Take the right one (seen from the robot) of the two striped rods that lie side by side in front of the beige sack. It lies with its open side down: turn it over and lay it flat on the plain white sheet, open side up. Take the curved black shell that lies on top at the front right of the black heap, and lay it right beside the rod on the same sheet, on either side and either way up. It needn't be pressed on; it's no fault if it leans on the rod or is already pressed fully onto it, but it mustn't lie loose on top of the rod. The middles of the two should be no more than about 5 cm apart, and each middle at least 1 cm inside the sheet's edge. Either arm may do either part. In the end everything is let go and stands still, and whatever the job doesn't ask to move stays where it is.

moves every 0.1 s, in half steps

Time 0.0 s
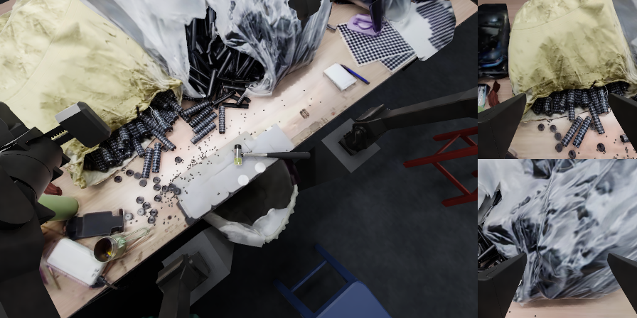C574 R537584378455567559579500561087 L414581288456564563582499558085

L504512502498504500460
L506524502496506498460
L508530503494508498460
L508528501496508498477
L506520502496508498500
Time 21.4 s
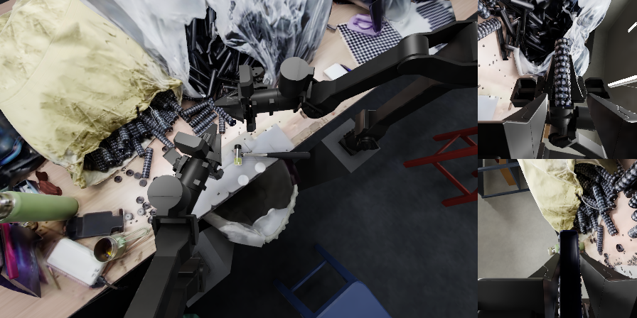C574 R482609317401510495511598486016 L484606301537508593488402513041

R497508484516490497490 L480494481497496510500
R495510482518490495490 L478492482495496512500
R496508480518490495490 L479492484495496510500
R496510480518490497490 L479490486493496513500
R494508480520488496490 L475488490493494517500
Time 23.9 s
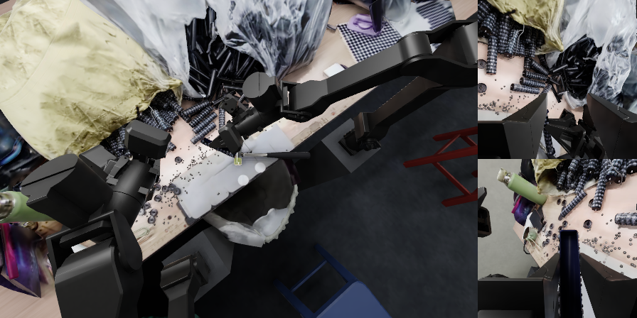C574 R479621294416544468516576563016 L455593290507550586545421542041

R497510482518490497490 L473488492491500517500
R495508484518490495490 L473486492493500517500
R495510484518490495490 L475486492493502515500
R495508484518490497490 L473488492493502515500
R497510482518490497490 L473488494493502515500
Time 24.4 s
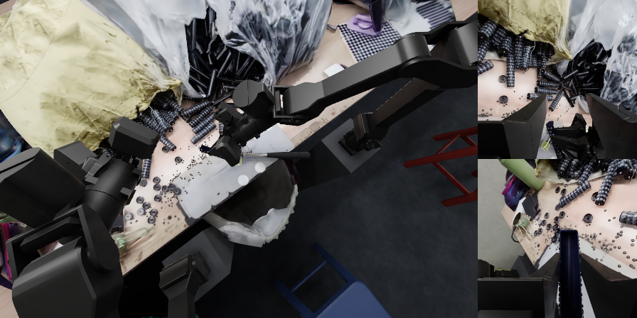C574 R478624290421552467512565575016 L449590288500556583555431547041

R497510484518490497490 L475488494493502515500
R497510484518490497490 L475488492493502515500
R497510482518490495490 L473488492493502515500
R497508482518490495490 L473488492493502515500
R495508482518490497490 L473488492493502515500
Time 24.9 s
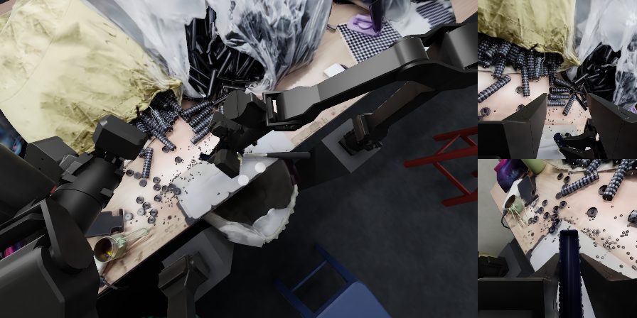C574 R477626286426560468506552585016 L442587286495560580564441549041

R495508484518490497490 L473488492493502515500
R495508484518490497490 L473488492493502515500
R497510482518490497490 L473486492495502516500
R497510484518490497490 L473486492495500516500
R495510484518490495490 L473488492493500517500
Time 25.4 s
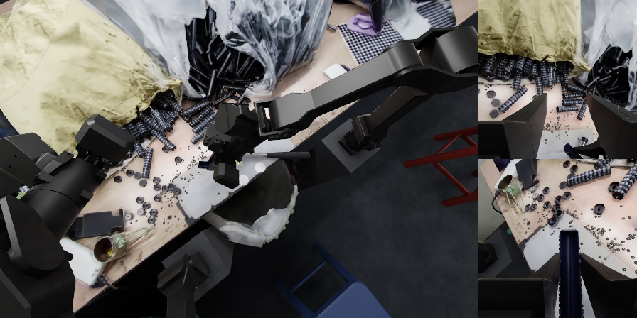C574 R477629282432567471499539592016 L435584284488563577572453551041

R495510482518490495490 L473488492493498517500
R497512482518490497490 L473488492493498517500
R497510482518490497490 L475488494493498517500
R495512484518490497490 L473486492493498517500
R495512482518488497490 L473488492493498517500
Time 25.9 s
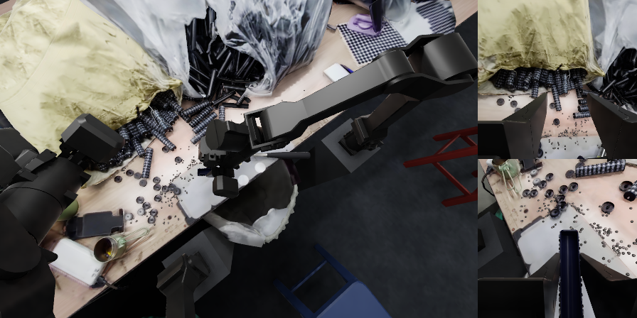C574 R476632278437574475491525597016 L429581282477565573577467554041

R495516482518488495490 L473486492493500517500
R495514482518490497490 L475488492493500517500
R495516484514492497490 L477490492493498515500
R495520486512494497490 L480490496495498512500
R495520488512494497490 L482492495495500510500
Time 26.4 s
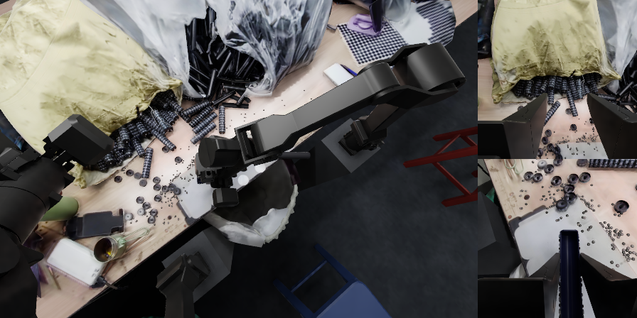C574 R475637274442579480483513598016 L423578281469565569580479556041

R495516490510494497490 L486492495495500508500
R497514490508494499490 L488494497497500508500
R497512492508496499490 L488494497497498508500
R497512492508496499490 L488496497496500506500
R495508492506496500490 L492496497498500506500
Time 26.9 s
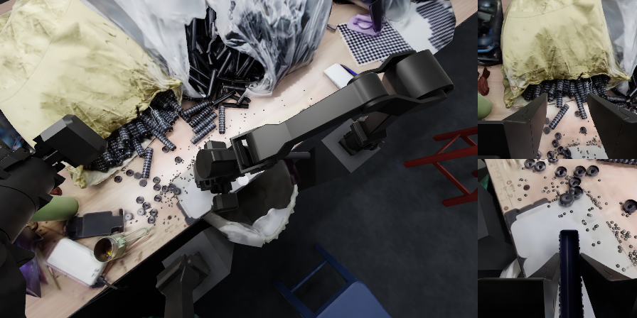C574 R474641272443581483479506598016 L420577280464565567581486557041

R496508496 L492496497498500506500
R498508498502500498490 L492496497498500506500
R498508496504498500490 L490494499496500506500
R496508498 L490496499496498504500
R498508496 L492494499498498504500
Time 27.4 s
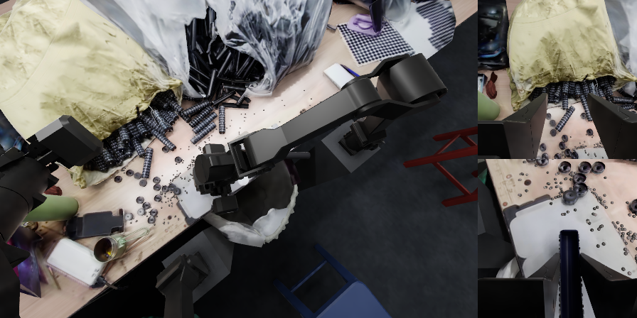C574 R474643271444581484477504597016 L418576279461565566582491557041

R498508498502500498490 L492496497498500506500
R498508498504498498490 L492496497498500506500
R498506498 L492498497496500506500
R498508496 L492498499
R498508496502500500490 L492496499498500504500
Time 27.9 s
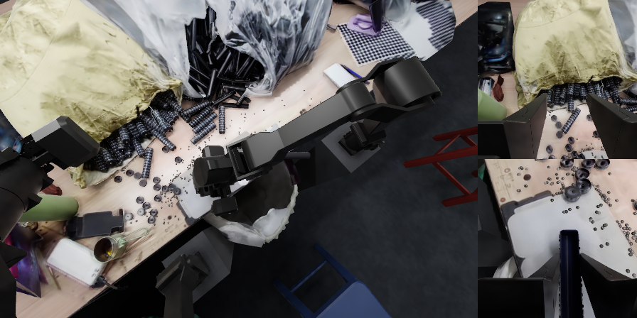C574 R474645270445582485476502597016 L416575279458564565582495557041

R498506496504498500490 L492494497498500506500
R498506496 L492494497498500506500
R498506498 L494496498
L496498498
hold
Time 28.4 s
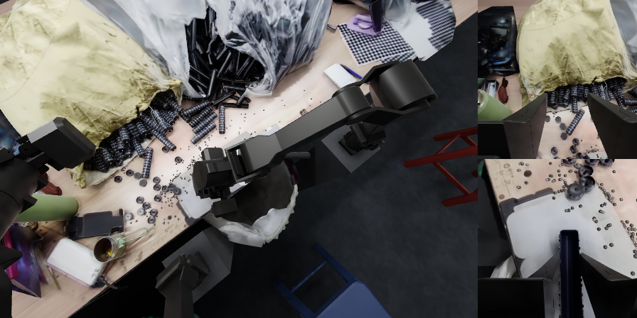C574 R473646270446583486475501597016 L415574278457563564582498557041

hold
hold
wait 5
R500504500
R500506500
R502510500
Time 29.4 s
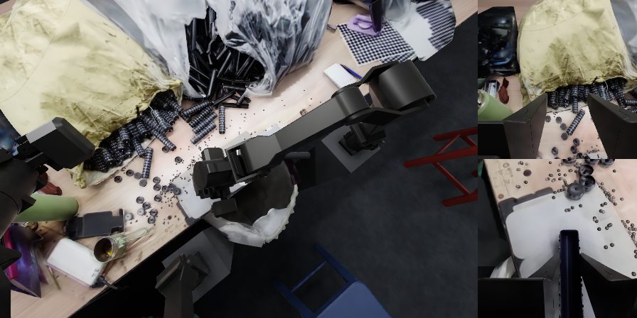C574 R473647270445583486475501597016 L414574278456563564582498557041

R500508500
R500510500
R500508500
R500510502
R500508500
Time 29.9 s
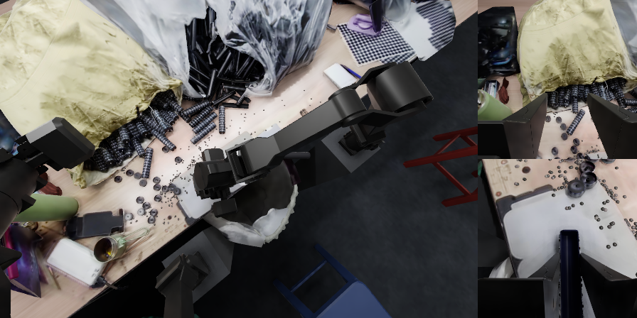C574 R473648270445582485475501597016 L414574278456563564582498557041

R502508500
R500500500
hold
hold
hold
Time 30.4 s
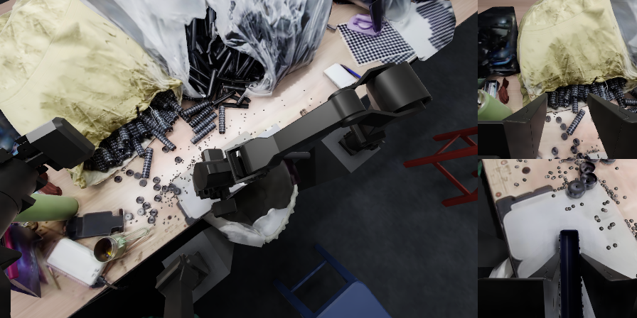C574 R473648270445582485475501597016 L414574278456563564582498557041

hold
R502500500
R500498500500500502519
R500500500500500502519
R502502500500500500517
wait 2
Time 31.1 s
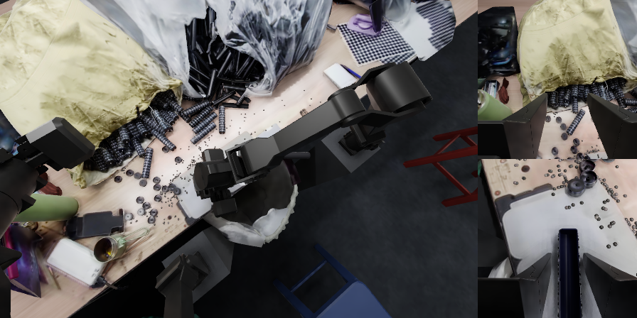C574 R473649270445582486475500597033 L414574278456563564582498557041

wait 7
R500478502500498498500
R500452502502494496500
R503428514504490494500
R508422525505486492500
R508448529506486494500
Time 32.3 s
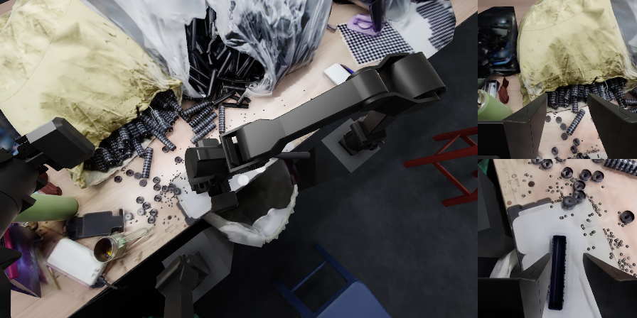C574 R474635273450585484468499595033 L414574278456563564582498557041

R508478529504490496500
R508494525504492496500
R510496527504492494500
R510494527504492494500
R510494527502492496500
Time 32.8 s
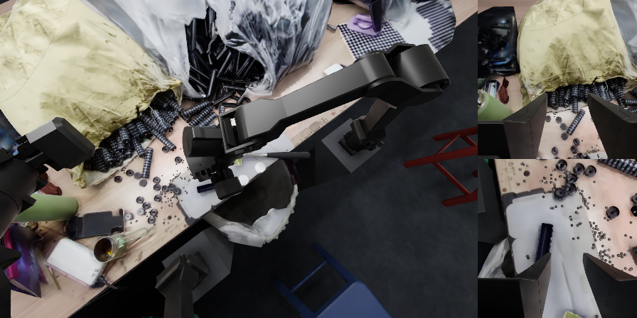C574 R476633280456588483461498592033 L414574278456563564582498557041

R508494527502492496500
R503496516
R505498516502496498500
R508498519502494496500
R510500527502492496500
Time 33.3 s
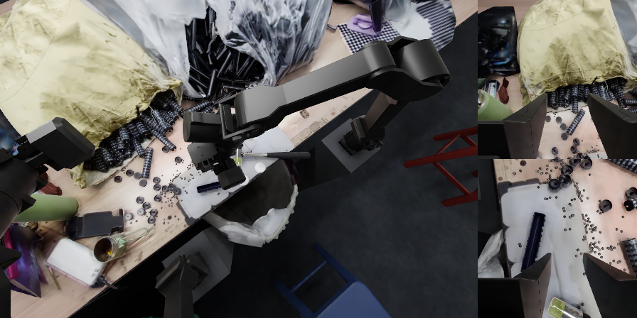C574 R478632286460590482456499590033 L414574278456563564582498557041

R508500529504492496500
R510500529504492496500
R510498527504492496500
R508498527502492496500
R506500520
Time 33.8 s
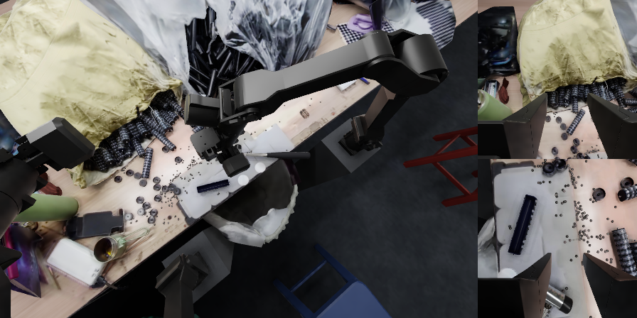C574 R480632293464591481450499587033 L414574278456563564582498557041

R505500518502496498500
R508500521504494496500
R508500527504492496500
R508500529502492496500
R510502527502492496500
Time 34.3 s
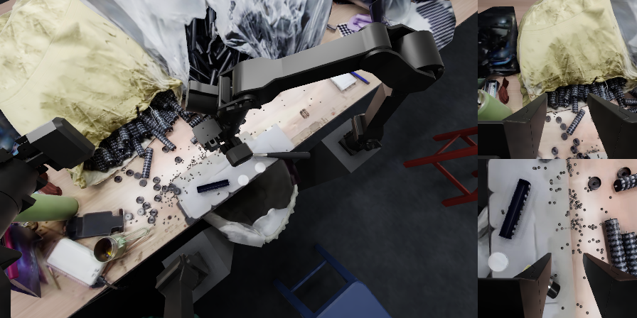C574 R482632299469593481445499584033 L414574278456563564582498557041

R510500527504492496500
R508500529504492496500
R503498518
R505502518502496496500
R508502521502494496500
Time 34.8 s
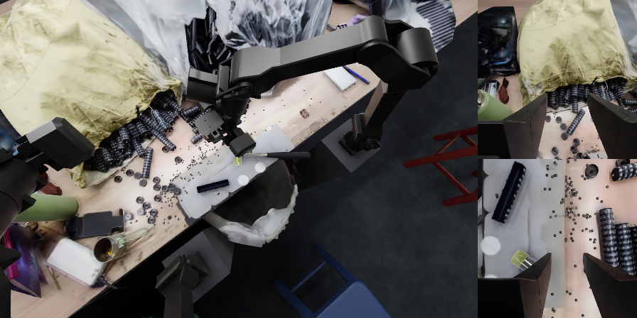C574 R484632304473594481441499580033 L414574278456563564582498557041

R510500529502494496500
R510500529502492496500
R508500527504492496500
R510500527504492496500
R510500527504492494500
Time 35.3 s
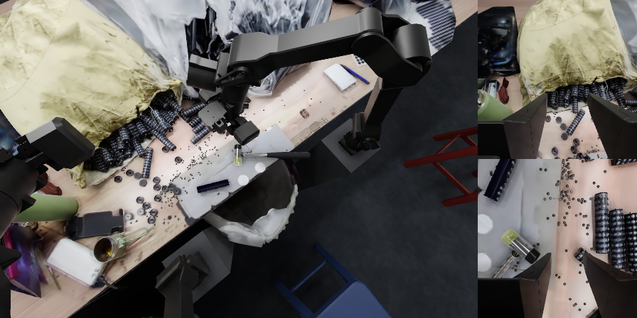C574 R487632311478596481435500576033 L414574278456563564582498557041

R505500518502494496500
R505502518502496498500
R506502524502494498500
R508502529502494496500
R510502529504492496500
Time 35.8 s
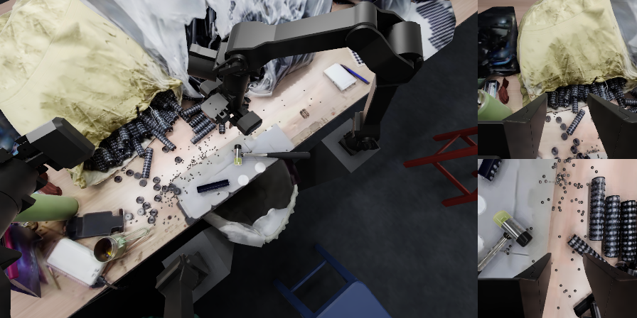C574 R489632317482597481431501573033 L414574278456563564582498557041

R508502527504494496500
R510502527504492496500
R510502529502492496500
R506502520
R506504520502496496493
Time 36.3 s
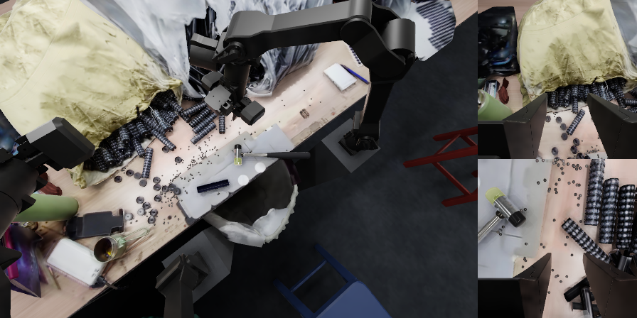C574 R491632323486597482427503569030 L414574278456563564582498557041

R508504521502496496493
R510506527502496496500
R508506527502494498500
R508506527502494498500
R508508527504494496500
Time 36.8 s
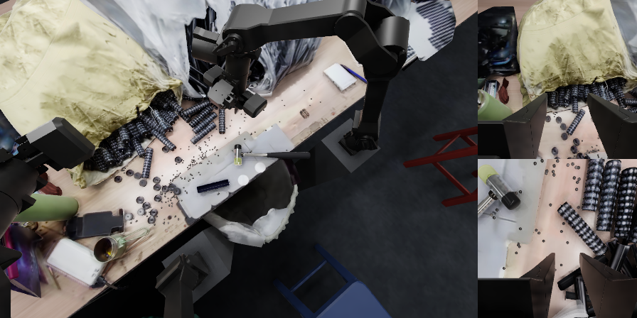C574 R493634330490598482424504565026 L414574278456563564582498557041

R508506525504496496500
R506504520
R505506516500498500500
R505506516500496498500
R505508516
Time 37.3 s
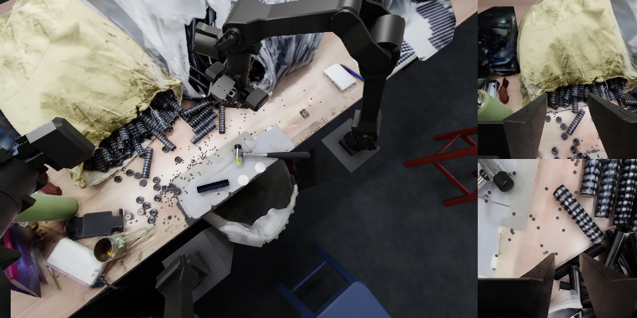C574 R495635334492598483422505563026 L414574278456563564582498557041

R503508516
R503506514
R503506514502498500500
R505504512
R503506512
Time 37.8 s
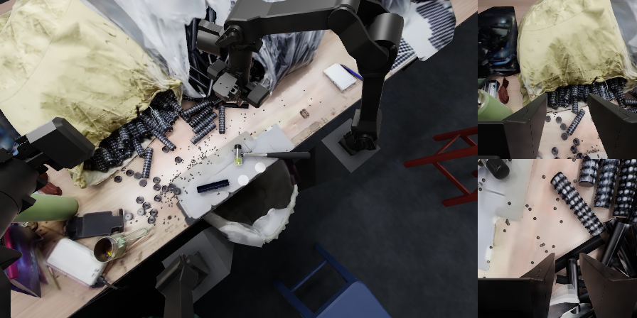C574 R496637337493598484421505562026 L414574278456563564582498557041

R501506510
R501504508500498498500
R502504506
R503504508
R503504508
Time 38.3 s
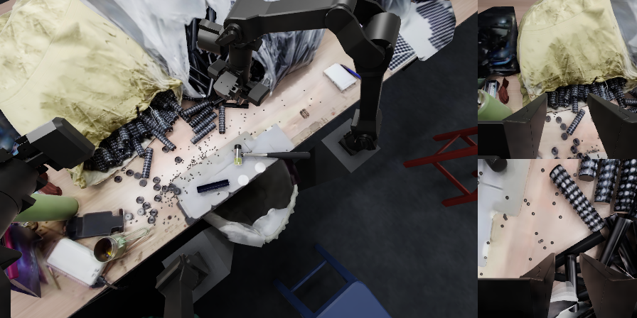C574 R497637339494598483421505561026 L414574278456563564582498557041

R503504510
R503504510
R503504508502498498500
R503504508
R503504508
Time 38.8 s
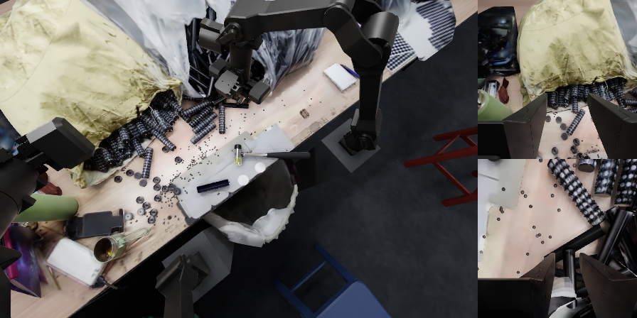C574 R498638341495599484420506560026 L414574278456563564582498557041

R502504506
hold
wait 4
R498504500
R498506502500498500500
R500508502
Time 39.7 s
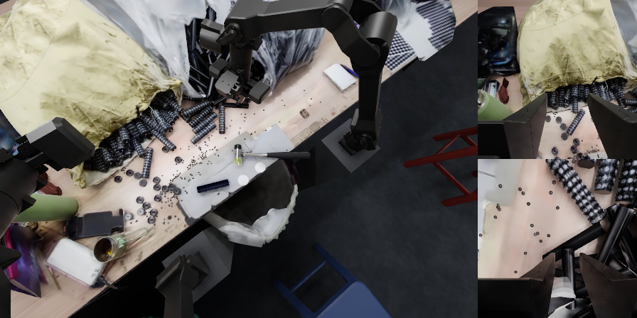C574 R498640342495599484420506560026 L414574278456563564582498557041

R500508502500496500500
R500508502
R500510502
R498510500500498500500
R500510502
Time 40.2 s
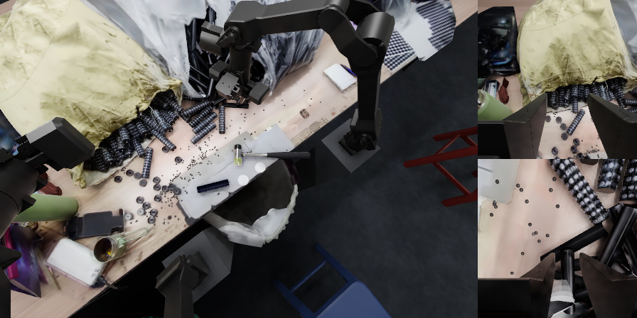C574 R498642342496599484419506558026 L414574278456563564582498557041

R500508502500496500500
R500510502
R500510502
R500510502500498500500
R500504502
